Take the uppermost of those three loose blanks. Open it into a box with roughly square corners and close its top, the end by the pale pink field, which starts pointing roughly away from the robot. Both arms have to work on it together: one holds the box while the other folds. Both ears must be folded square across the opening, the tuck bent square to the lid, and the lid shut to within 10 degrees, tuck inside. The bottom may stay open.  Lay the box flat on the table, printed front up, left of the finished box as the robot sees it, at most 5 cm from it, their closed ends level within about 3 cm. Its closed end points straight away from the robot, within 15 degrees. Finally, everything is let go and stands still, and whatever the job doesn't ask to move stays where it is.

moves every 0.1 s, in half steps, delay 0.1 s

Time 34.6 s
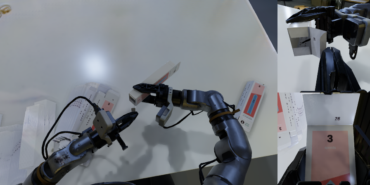C566 R494627312402504517499401512049e558617268 L497626295581509558559490420000e428636239

R499498494 L474498529
R497498490 L476498531
R497498492 L484496530
R501500504 L489494523
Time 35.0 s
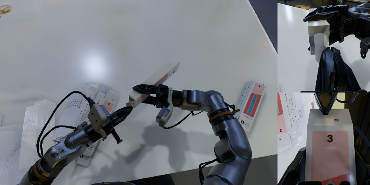C566 R494627310401503515499401513049e558617268 L493627299580510559560490421000e428635240

R501502506 L491494523
R501502504 L495494520
R501502504 L500494518
L502494514
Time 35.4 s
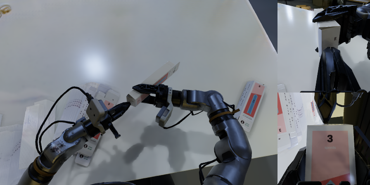C566 R494627311401503516499401512049e558617268 L492627303579510560561490421000e428635241

L504496513
L507494511
L507494509
L505494505
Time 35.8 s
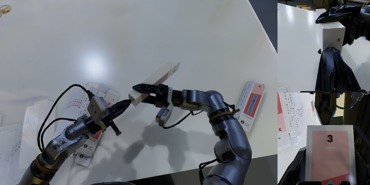C566 R494627311401503516499401512049e558617268 L493627304579509560561490421000e429635243

L503494505
L503494505
L503494505
L502494502
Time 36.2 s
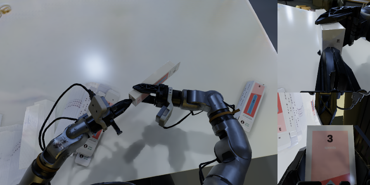C566 R494627311401503516499401513049e558617268 L493628305580509560561490421000e429635243

L502494502
L502492502
L502492502
L502494502
L500494500
L500494500
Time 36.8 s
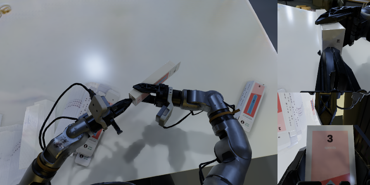C566 R494627311401503517499401512049e559617267 L493627305580509560561490421000e429635243

L500496500
L500496500
L500496500
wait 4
R512490504489510505490 L491496491
R523480509479522509490 L482494483
R534470517472534516490 L472496472
R539466525471538518490 L468502465
R541472522469538518490 L465496461496500499519
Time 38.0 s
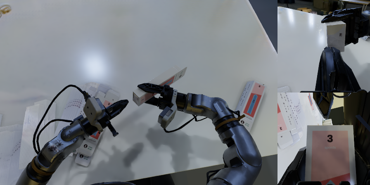C566 R499625312404502529506404527049e564616262 L489625302579508561561492421000e426633239

R545474522469538518490 L465492459496502499519
R548478519470538516490 L467490461496502499540
R550478519472538516490 L467486463496502499528
R554484519472538516490 L470486468496500499538
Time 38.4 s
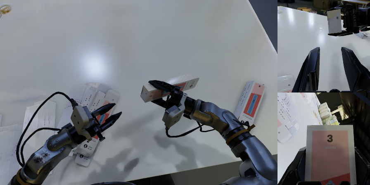C566 R507623313412503547520411542049e570612255 L483623295579508560561491421041e421630232

R556484520471540518490 L474486470496500499525
R556488518472540516490 L479488477496500499530
R556490516472538516490 L481490479496502499518
R559492514472538514490 L487498488496500499510
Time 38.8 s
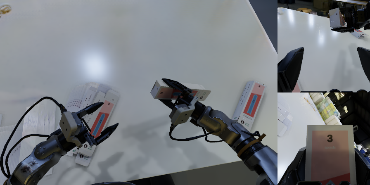C566 R516622315423506563537423552049e574605249 L479619291579507560561492421080e419627226

R561494514472538514490 L495504493
R561496514472538514490 L498510498
R561498514472538514490 L498512498494500501500
R563502513470538514490 L496514499494500501500
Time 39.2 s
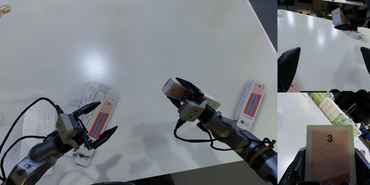C566 R525622316436512576554436555049e575596245 L479618291580506560560492421081e419626225

R563504511470538514490 L496514499492500501500
R563504511470538514490 L496512499494500501500
R563506509470538514490 L498510500
R567512509468538514490 L498506500
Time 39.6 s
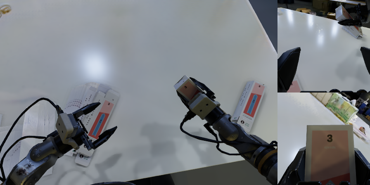C566 R535623316451523584569451553049e573586244 L478619290580508560560491421081e418626225

R568514507468538514490
R570518507468538512490
R570520505468538512490
R572524504466538512490
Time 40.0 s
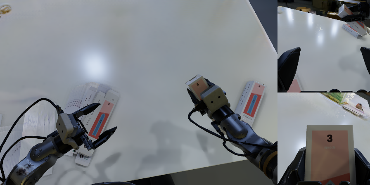C566 R544624317465534587583468546049e569578244 L478619290580508560560490421081e418626225

R574524502464540509490
R574524502464540509490e498490488
R574526502464538509490e504502484
R579536499462538509490
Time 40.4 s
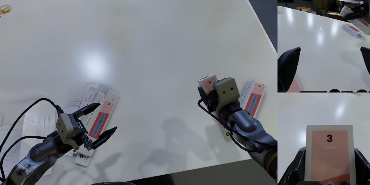C566 R552625319477546586592483534049e568576243 L478620290580508560560490421081e418625225

R587546496459540507490
R581534501462540509490 Le496490499
R576526504467538508490 Le494490499
R556516502477526503490
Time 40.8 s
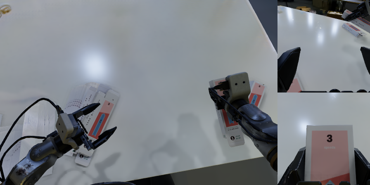C566 R562632318488562578598495519049e569578243 L478620290580509560560491421081e418625225

R552514503482522502490
R550512503484520500490e515534508
R550516503482522502490
R549514499482520498490
